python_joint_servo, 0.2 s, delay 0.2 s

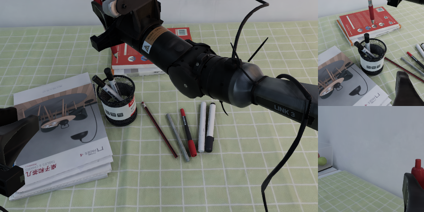R joints 43 118 -96 -6 -26 1, 462 150 296, 70 71 6, 71 -70 4, 15. L joints -23 34 -46 -2 43 -1, 200 210 304, 83 -35 -43, -39 -92 0, 26. Camera 21 32 558, 62 3 -78, 2 -100 -3
right.servo_j([0.751, 2.058, -1.669, -0.110, -0.454, 0.018])
right.gripper.move(0.015)
left.servo_j([-0.397, 0.590, -0.804, -0.028, 0.743, -0.009])
left.gripper.move(0.026)

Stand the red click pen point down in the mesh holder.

right.servo_j([0.744, 2.081, -1.676, -0.041, -0.474, 0.006])
right.gripper.move(0.011)
left.servo_j([-0.398, 0.590, -0.811, -0.029, 0.743, -0.012])
left.gripper.move(0.027)
